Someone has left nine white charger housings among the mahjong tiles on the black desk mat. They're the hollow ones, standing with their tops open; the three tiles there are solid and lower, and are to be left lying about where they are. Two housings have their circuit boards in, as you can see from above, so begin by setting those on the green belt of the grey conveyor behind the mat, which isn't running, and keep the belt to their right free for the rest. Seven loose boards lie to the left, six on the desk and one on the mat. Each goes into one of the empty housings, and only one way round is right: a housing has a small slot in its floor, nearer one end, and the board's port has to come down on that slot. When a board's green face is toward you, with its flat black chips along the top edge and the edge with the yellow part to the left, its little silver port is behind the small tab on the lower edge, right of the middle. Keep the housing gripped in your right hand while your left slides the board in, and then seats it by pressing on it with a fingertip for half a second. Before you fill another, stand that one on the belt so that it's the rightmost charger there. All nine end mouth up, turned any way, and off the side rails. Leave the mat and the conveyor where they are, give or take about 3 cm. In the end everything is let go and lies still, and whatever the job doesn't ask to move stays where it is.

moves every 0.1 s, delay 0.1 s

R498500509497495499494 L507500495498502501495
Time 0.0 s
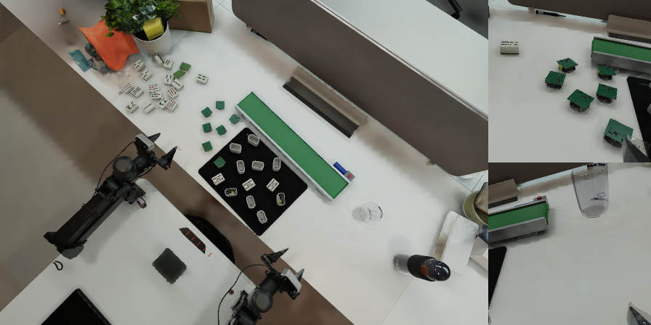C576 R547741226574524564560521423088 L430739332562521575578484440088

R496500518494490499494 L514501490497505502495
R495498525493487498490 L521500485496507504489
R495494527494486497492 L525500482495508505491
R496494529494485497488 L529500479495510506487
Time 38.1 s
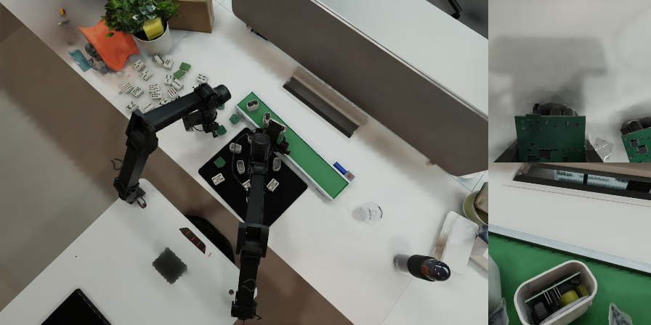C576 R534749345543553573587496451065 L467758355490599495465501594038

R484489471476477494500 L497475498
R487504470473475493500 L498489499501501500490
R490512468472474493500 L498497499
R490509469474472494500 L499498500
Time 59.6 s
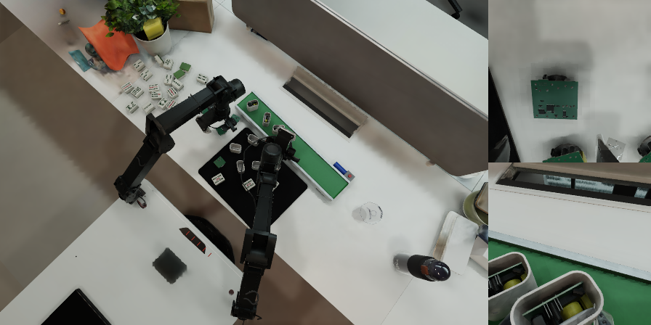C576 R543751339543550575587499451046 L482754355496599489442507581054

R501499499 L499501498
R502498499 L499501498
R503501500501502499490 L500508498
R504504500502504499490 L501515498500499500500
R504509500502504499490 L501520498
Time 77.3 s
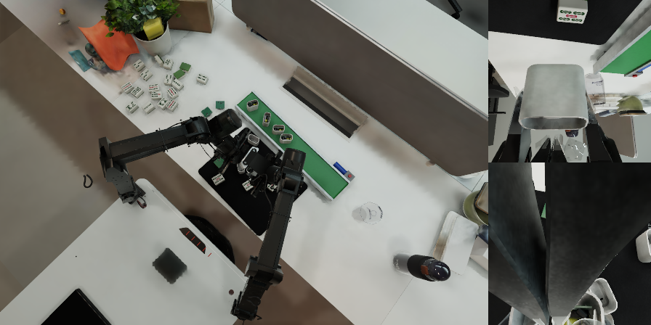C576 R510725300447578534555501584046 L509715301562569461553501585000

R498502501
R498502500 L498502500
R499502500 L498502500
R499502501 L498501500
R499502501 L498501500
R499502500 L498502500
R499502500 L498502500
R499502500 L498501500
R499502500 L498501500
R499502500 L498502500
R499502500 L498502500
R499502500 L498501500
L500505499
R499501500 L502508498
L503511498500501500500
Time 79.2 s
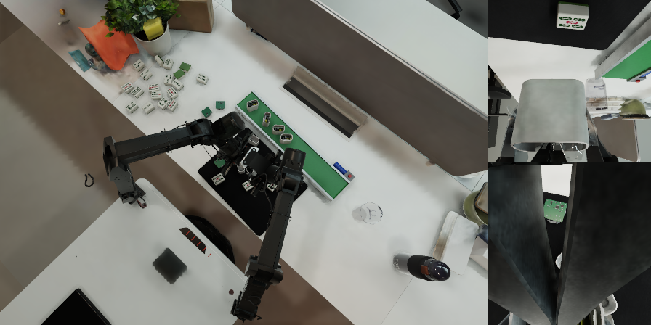C576 R510726300448578534555501584046 L511719301561568460554501584000

R494485503505498502490 L496512499499499505500
R494485503505498502490 L495512500500499505500
R493485503505498503490 L495513500500499505500
R492486504506498504490 L494513500500499506500
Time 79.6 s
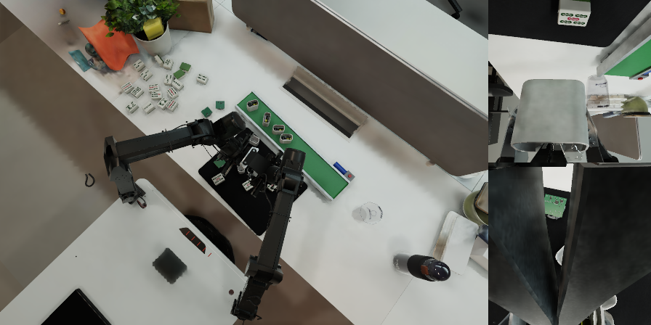C576 R511726300449579533555501583046 L512719300562567459554502584000

R492486505506498504490 L494513500500499506500
R492486505506498504490 L494513500500499506500
R492486504506498504490 L494513501500498506500
R494493503503499503490 L495505502501498504500
R497501502501500503490 L497497502502499501500
R497500502501500503490 L497498502
R497498501 L497498501
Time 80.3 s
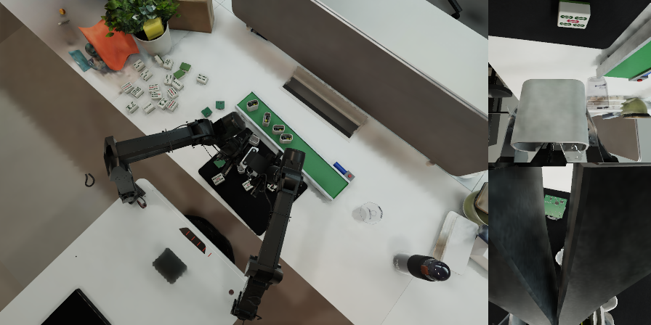C576 R510726300448579533555501584046 L512720301561568460554502584000

R499497501 L497498501
R499498501 L497498501
R499498501 L498498500
R499498501 L498498500
R499498501 L498498501
R499498501 L498498501
R499498501 L497498501
R499498501 L497498500
R499498500 L498499500
L497499500
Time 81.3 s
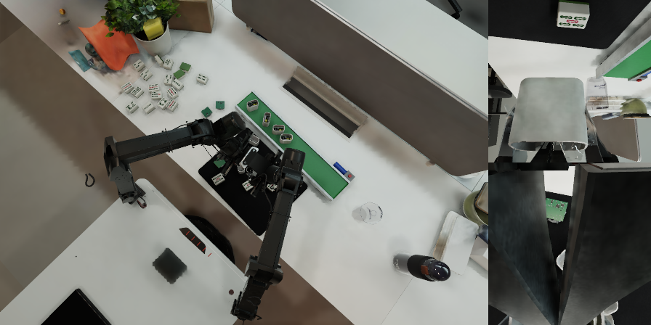C576 R510726300447578533555501584046 L512719301561568460554501584000

L497499501
L492488502500500501500
L485477503499501501500
L473476518503499502514
L464483530507498504507
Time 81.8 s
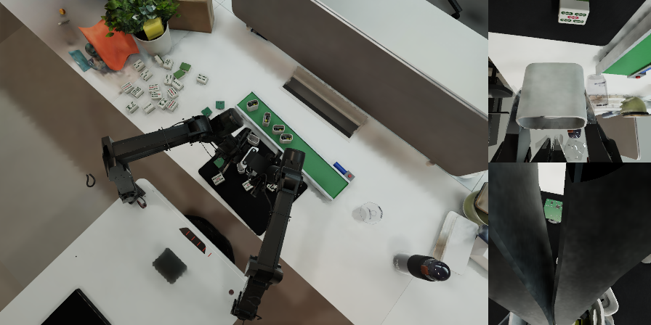C576 R510726300447578534555501584046 L508713303561569460554501584004

L460509545515498509517
L460532553521498513513
R510503506501505498490 L459544557524500517525
R519508513501511497490 L458544558524502518518
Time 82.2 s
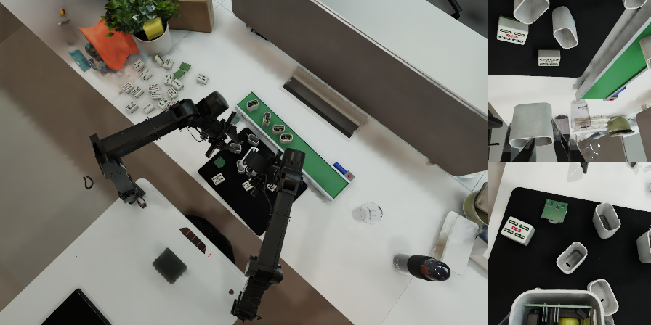C576 R510726301447578535556501583046 L494720323553582480552488585028

R530513520502518496490 L459544559522504520525
R538516523502523496490 L458546559520505522518
R540515525504525497490 L457545558517507524510
R539513526505525498490 L457542558515508525500
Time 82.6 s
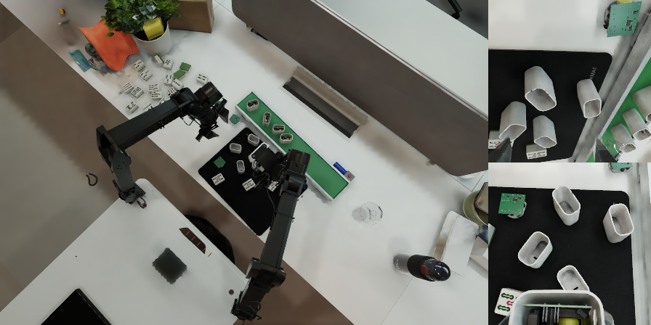C576 R520732308459578548575498567046 L480737346531595500560481578053

R538512526506525499490 L458540556513509525500
R539512526507525500490 L460537553511510525500
R539511526508525501490 L468528540507509521500
R539510526508524501490 L474519529504507517500
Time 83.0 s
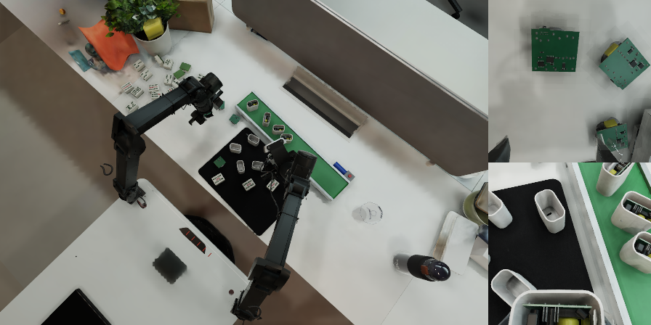C576 R533738317475573563591496541046 L467752366504599511572489569053

R538512526509524502490 L485508514502504509500
R538516525509524503490 L494502504501501504500
R539516524510525504490 L497500500
R540513525512525505490 L496500500
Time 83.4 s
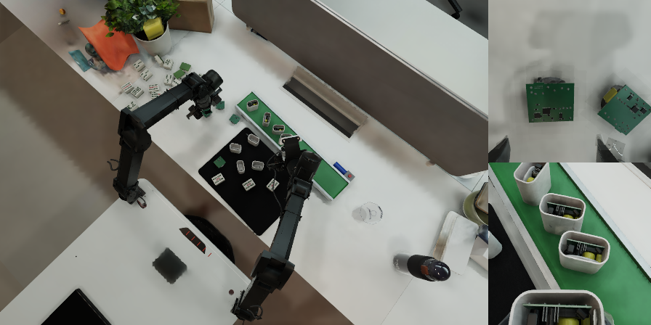C576 R545743325491565575599498514046 L465754369500599513574492566053

R531516519510518503490 L496500499
R521520512506512501490 L496500499
R510514506503505500490 L495500499
R505506503 L495500499
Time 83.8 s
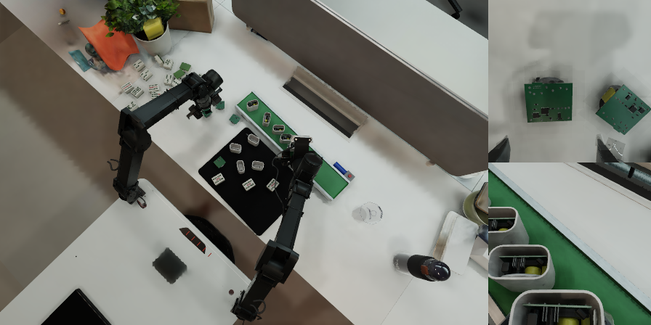C576 R552750329500560580600503498046 L465754370500599513574491566053

R503500503 L495500499
R503500503 L496500499
R504499502 L496500499
R504499502 L495500499
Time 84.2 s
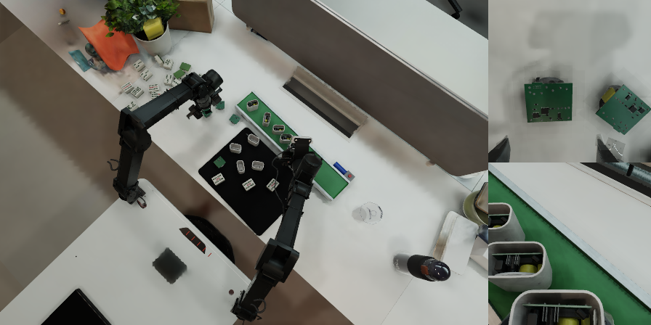C576 R552751329500559581600503498046 L465754370500599513574491566053

R504499502 L495500499
R504499502 L495500499
R504499502 L495500499
R504499502 L496500499
R504500502 L496500499
R503500501 L496500499
R502501501 L496501499
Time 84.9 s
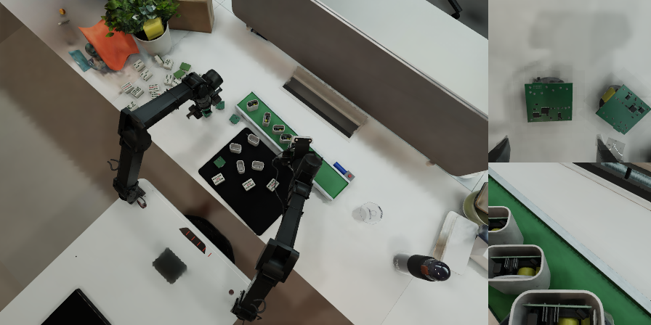C576 R552750330501558581600502497046 L465754370500599513574491566053

R502501501 L495501499
R502501501 L495500499
R502501501 L496500499
R502501501 L496500499
R502501501 L496500500
L496500500
L496500499
L495500499
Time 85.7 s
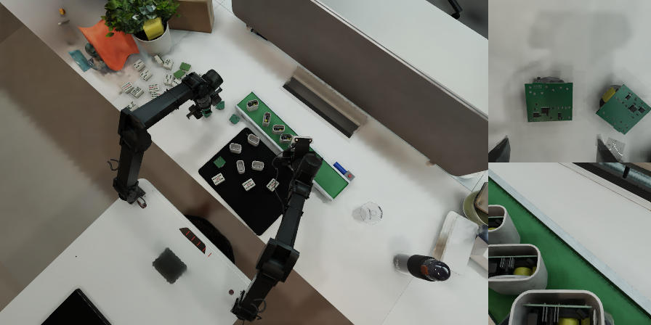C576 R553750330502558581600501497046 L465754369500599513574492566053

L495500499
L496501499
R500507501 L497507501
R500514502 L497514502501501502500
R499514501 L497520502
R498509498499499500490 L497522502
R498503498499499500526 L497521502
